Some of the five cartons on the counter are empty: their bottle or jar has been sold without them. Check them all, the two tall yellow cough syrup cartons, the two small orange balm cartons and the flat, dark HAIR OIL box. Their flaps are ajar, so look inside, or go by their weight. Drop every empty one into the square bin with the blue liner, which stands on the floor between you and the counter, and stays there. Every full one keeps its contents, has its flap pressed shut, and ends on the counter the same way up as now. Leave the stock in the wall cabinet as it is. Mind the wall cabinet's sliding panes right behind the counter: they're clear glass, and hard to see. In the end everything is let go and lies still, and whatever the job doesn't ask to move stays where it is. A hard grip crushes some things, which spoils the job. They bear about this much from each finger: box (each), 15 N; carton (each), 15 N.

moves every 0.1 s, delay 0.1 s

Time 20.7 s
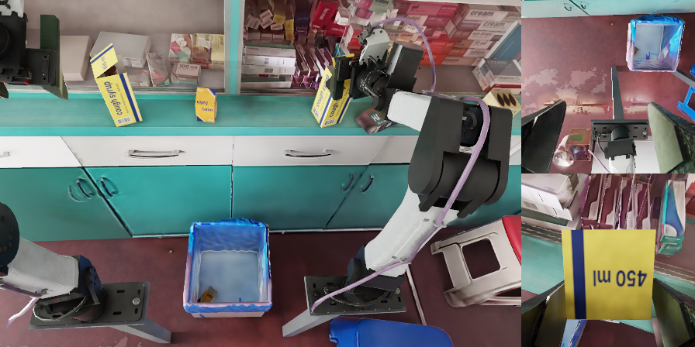C558 R569639411466536587593500537081 L422598343499588548600499503087

R495518502496500500493
R496517501496500500493
R498512500497500500493
R500506500499500500493
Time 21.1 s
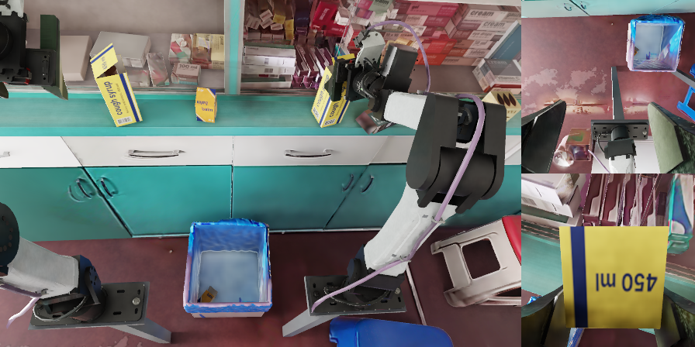C558 R567642411465538586593501537070 L422598343499588548600499503087

R500502500500500500493
R500501500500500500493
R500501499500500500493
R500501499500500500495
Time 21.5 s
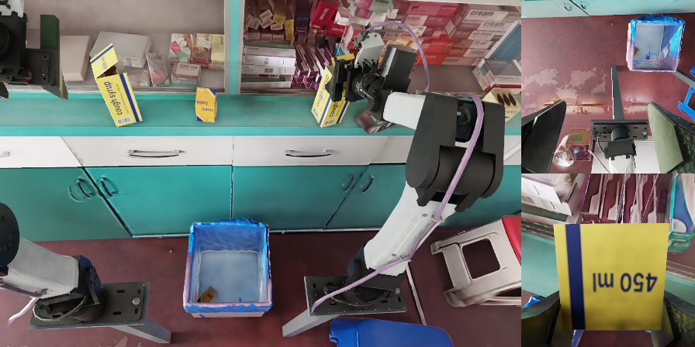C558 R567643411466538586593501537064 L422598343499588548600499503087

R500501499500500500495
R499497499500500500506
R499492500
R500488499
R500483500
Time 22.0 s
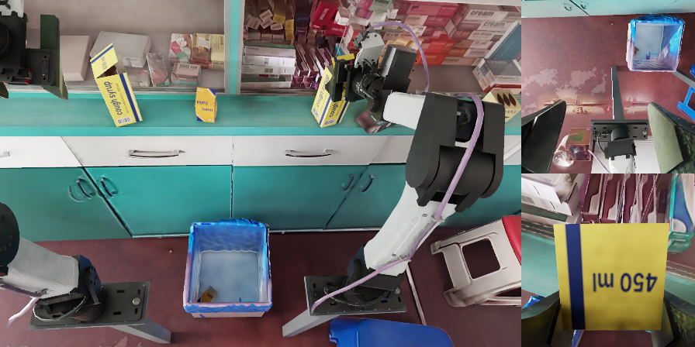C558 R567643411466538586593501537064 L422598343499588548600499503087

R499485499
R499487498
R499490496
R499490496
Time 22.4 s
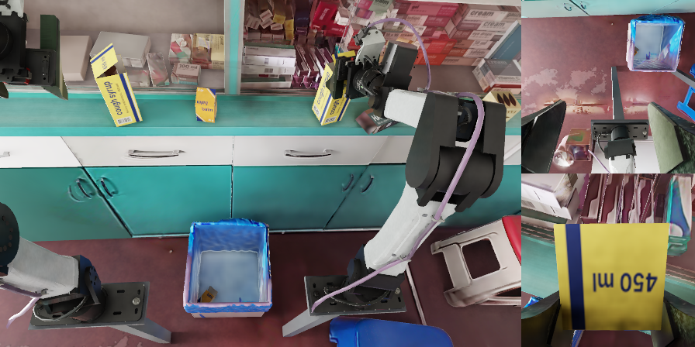C558 R567641412466538586593501537064 L422598343499588548600499503087

R499489497
R499488498
R499487499
R500488499
